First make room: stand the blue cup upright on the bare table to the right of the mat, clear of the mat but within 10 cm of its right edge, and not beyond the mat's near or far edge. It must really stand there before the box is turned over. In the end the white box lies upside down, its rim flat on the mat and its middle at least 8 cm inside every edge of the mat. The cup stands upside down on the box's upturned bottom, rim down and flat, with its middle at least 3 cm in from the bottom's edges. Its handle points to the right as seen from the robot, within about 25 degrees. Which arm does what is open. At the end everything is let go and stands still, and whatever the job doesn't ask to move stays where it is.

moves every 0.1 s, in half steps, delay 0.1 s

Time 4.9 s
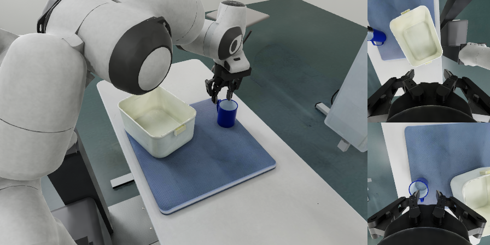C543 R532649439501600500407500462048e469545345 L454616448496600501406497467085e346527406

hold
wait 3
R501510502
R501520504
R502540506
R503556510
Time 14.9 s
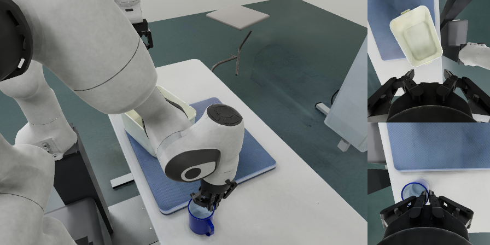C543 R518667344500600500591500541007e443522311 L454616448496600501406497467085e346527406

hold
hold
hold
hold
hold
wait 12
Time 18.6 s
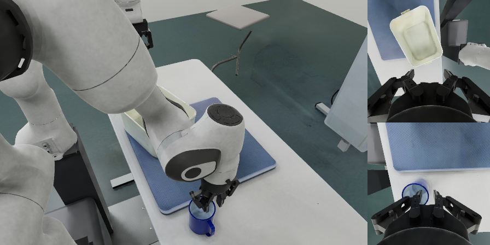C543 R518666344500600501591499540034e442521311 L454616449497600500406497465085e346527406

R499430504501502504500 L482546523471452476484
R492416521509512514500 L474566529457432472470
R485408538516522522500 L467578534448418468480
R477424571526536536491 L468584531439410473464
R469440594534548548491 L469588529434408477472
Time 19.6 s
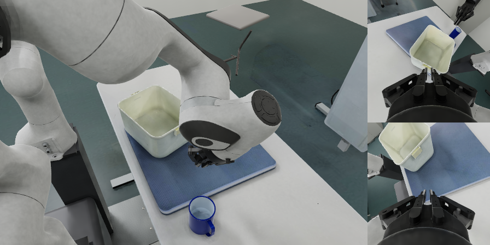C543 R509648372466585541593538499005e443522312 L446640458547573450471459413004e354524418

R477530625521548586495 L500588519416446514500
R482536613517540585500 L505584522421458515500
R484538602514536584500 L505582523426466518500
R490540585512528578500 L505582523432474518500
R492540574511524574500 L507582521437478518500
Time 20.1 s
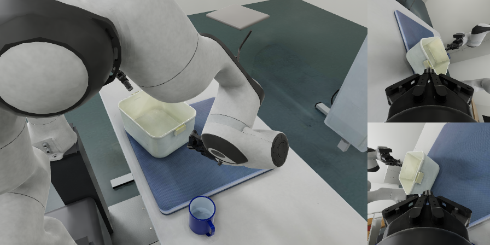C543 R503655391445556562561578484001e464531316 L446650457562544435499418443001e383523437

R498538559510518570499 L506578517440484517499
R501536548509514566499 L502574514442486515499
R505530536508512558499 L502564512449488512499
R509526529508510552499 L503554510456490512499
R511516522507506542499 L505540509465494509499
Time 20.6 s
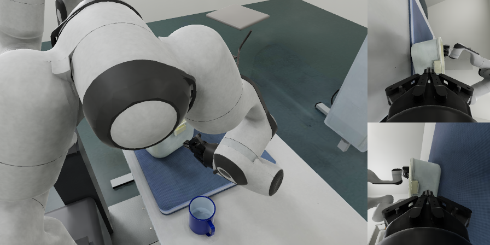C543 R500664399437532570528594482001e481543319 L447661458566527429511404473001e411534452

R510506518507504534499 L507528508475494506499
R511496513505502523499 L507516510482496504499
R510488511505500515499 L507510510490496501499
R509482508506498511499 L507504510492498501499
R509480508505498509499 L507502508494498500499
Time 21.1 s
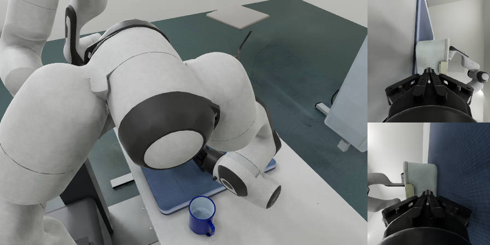C543 R500667400436525572518597483001e487550319 L447664458566522428514403482001e418541457

R508480506505498509499 L507502508494498500499
R506482504503498510499 L504504507
R506488504502498508499 L504504507
R503494501 L501504504
L501504502
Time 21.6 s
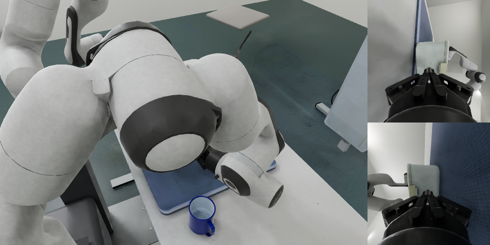C543 R502664401435521573514598484001e488550318 L447664459566520428514402485001e419542458

R497502497
R495502497
R497502497
hold
hold
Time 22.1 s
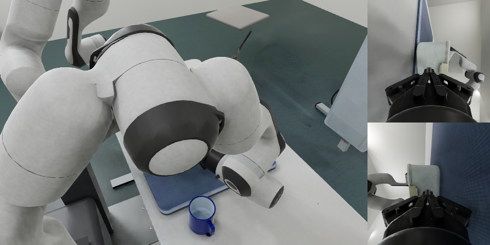C543 R501665401434520572513598485001e489551318 L448665459566520428514402485001e419543459

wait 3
R496500501 L503498497
R495500504 L504498494
R489502510 L511500488
R484504516 L515502481
R481506519 L517504476
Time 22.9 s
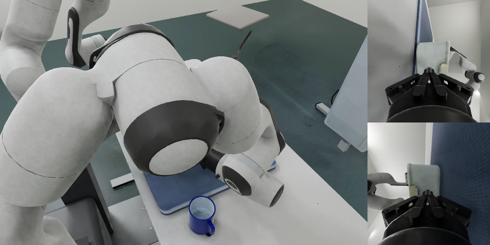C543 R501664402433520572514598485001e489551318 L449665458566520428513402486001e420543459

R480510521 L519504473
R480512521 L515506474
R481512519 L511506475
R485512518497504497499 L509506476
R487510517497506497499 L507506477506500504499
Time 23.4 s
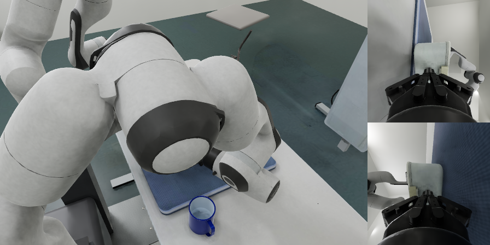C543 R498664404432519570513598486001e489552319 L452665456567518428512402487001e420543458

R488510516497506497499 L508506479506500504499
R487510517497508499499 L508504479506500504499
R483510520497508499499 L511500475
R481508525497508499499 L514500472
R476508529497508497499 L519498467
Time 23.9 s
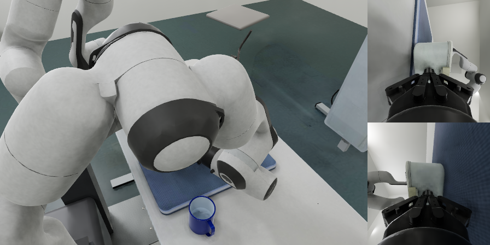C543 R496664406431519570513598486001e489552320 L453665454567518428512402487001e421543457

R472508532497506497499 L521496462
R471506533497506497499 L521496460
R465506534497504497499 L524494457
R462506533 L522494457
R462506531 L521494455
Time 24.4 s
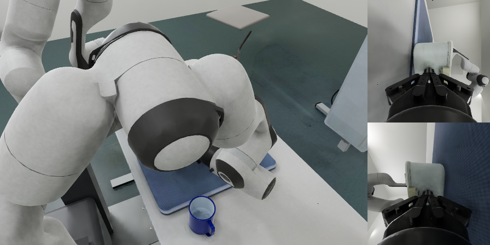C543 R497664407433519572513598486001e489551320 L454665454568520429513402485001e420542456

R460504532 L521494455
R460504532 L521494455
R460504532 L519494456
R460504532 L519494454
R460504532 L519494454
R460504532 L519494454
R460496532503502501499 L519486454495504497499
R460488532506502506499 L519478454489504493499
R460470532514502518499 L521460453477504486499
R459450530522502531499 L521440453466504479499
R463432529506506551499 L523428453447502498499
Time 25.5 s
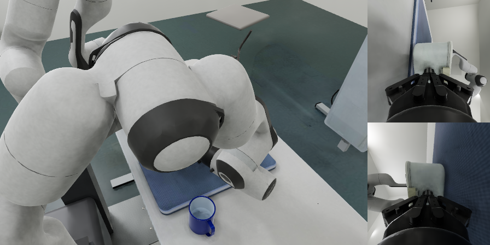C543 R497663406433517572511599487001e489552319 L455663454569516430511401488001e420542457

R468424531485506566499 L524424450435504521499
R472422532458504579499 L526424450426508549499
R476420531442502586499 L525422448420510566499
R478426528430500588499 L526424445417510575499
R478434522426500589499 L527426439414510580499
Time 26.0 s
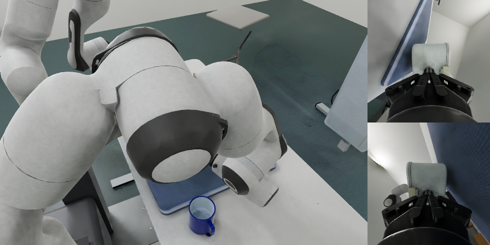C543 R499651405433501574463586465001e489551316 L458652453571502430537414535001e417541457

R476450518422498590499 L523438436413508583499
R473464515422498590499 L522452432414508585499
R471478516422498590499 L521466434414508585499
R472486517422498590499 L523478436416508586499
R475490519420498591499 L524484438416506586499
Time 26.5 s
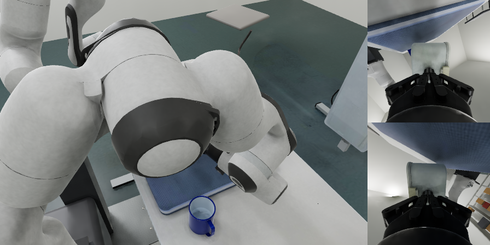C543 R502646402433501574428526435001e487548316 L461646450570500428569474567001e414536453

R477490520419498589499 L527486439417506588499
R480492521419498589499 L529486440416504586499
R480492521419498589499 L529486440416504586499
R478498522422498590499 L530492442416504586499
R477506520422496590499 L530500442416504586499
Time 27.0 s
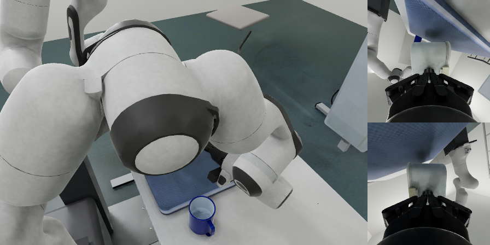C543 R505646400433502575435450443001e487549317 L463646448569501428562550560001e416536451

R477520520422496590499 L532516441417506588499
R478534522423496592499 L532532441417506588499
R478550522426496589499 L530552442421506586499
R476564523427496587499 L530566444422506584499
R473566526435498559499 L527572447448506573499
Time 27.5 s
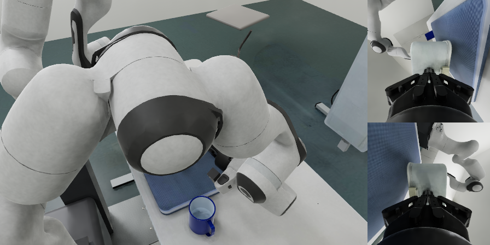C543 R507652397434503575478404484001e489551318 L466651445571501429519596521001e419538451

R469564529443498533499 L526572452472506564499
R466556532454496506499 L524562457497506549499
R465546534463494491499 L523548459510506537499
R460536534475492489499 L520532458509508522499
R458526532487492492499 L518522457506508513499
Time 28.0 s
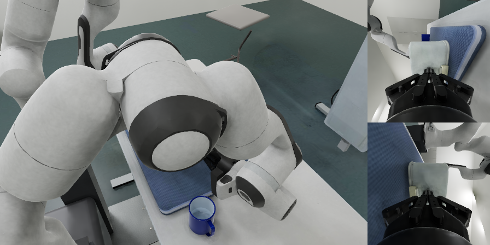C543 R510664397435517574488401513001e490554322 L467664444569516429490599513001e424541450

R454518534492492496499 L513524456505506509499
R452522532495492497499 L511528456505506509499
R452522532495494497499 L511526456504506507499
R452520532495494497499 L513526456504508507499
R452520532495494497499 L513526456504508507499
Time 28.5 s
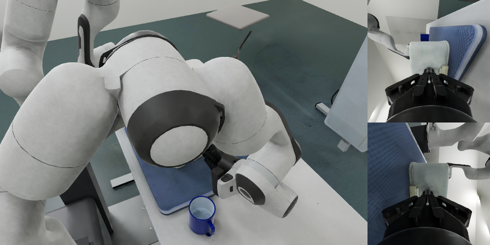C543 R510665397435519574487402514001e490554322 L467664444569517430489598513001e423540450

R452520532495494497499 L513526456504508507499
R452520532495494497499 L513526456504508507499
R452520532495494497499 L513526456504508507499
R452520532495494497499 L513526456504508507499
R452520532495494497499 L513526456504508507499
R458520526495494497499 L507524462504508507499
R462518520495494497499 L502524468504508507499
R478514503495494497499 L488520483504508507499
R492512488495494497499 L472518498504508507499
R514504464492494502499 L457510516504508507499
R540496443490500507499 L441502534504508507499
R569486415476508529499 L434484551504506505499
R588482394465516547499 L434468557503504503499
R595486371452522566514 L441450551
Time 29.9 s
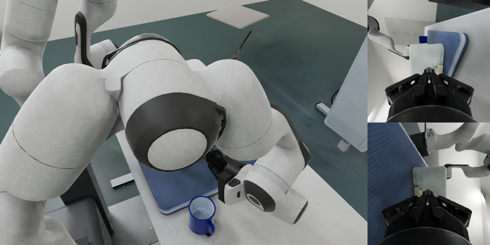C543 R516663386434519572499403525001e491555319 L460664450567520429486598515001e421539451

R594492356445526577500 L449438544
R587500346441526584513 L461442529
R579504340442524586500 L473450519
R562508341444522587514 L481466506
R550512343444520587513 L486478496
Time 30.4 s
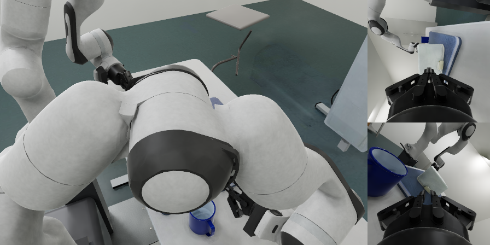C543 R531661355438513577552433553020e497561308 L454656458568521429486598515001e415536452

R527516357447518584520 L489488491
R512518368450516579511 L489492491
R490520392458512570512 L489492491
R476520411465510562500 L489492491
R462518434476508543500 L489492493
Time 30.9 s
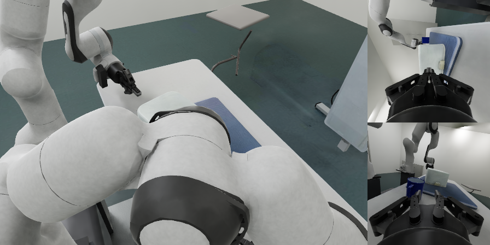C543 R532665329442507581580486558042e501568299 L453655458567521428486598515001e413535451

R456516449485506530500 L492492496
R460510469493504517500 L497494497
R467504481498504507500 L499496496
R479498492 L501500496
R489494499 L499502496
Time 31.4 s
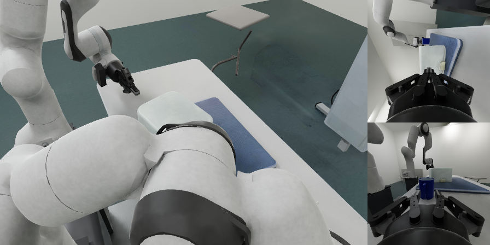C543 R525668321443505582582501557042e501571296 L452654457566520428486598515001e412534451

R494492502 L499504498
R497492503
R497492503
R497492503
R497492503
R497490503
R499492504
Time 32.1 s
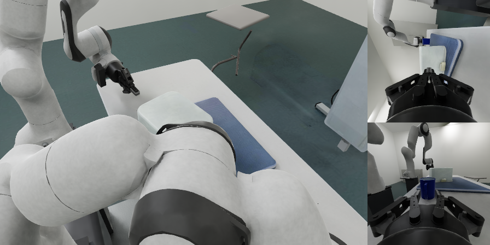C543 R524668321443505582582501557042e501570296 L452654457566520428486598515001e412534451

R500492506
R502496506
R503500503
R503502503
R504504501
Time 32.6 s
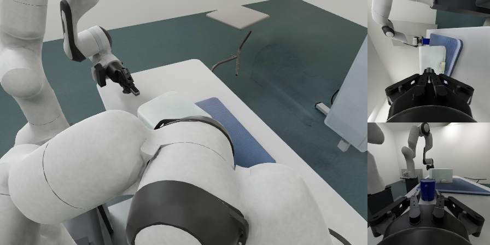C543 R524667321443505582582500557042e501569297 L452654457566521428486598515001e412534451

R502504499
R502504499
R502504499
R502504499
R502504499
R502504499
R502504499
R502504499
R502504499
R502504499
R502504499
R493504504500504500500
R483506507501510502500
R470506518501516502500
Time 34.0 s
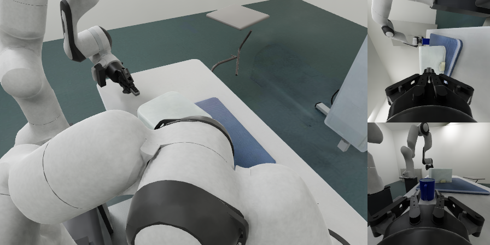C543 R524668322445505583583500555042e500568297 L452654457566521428486598515001e412534451

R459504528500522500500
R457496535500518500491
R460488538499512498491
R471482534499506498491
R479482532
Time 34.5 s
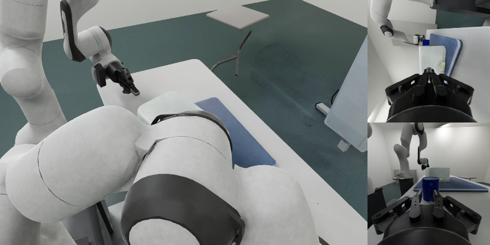C543 R518670326453504588588501547032e499566298 L452654457566521428486598515001e412534451

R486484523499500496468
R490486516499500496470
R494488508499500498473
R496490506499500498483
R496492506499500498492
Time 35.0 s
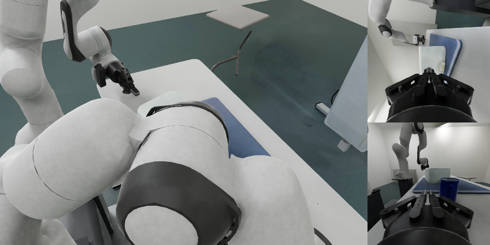C543 R517669329453504588588501547001e498563299 L452655457566521428486598515001e412534451

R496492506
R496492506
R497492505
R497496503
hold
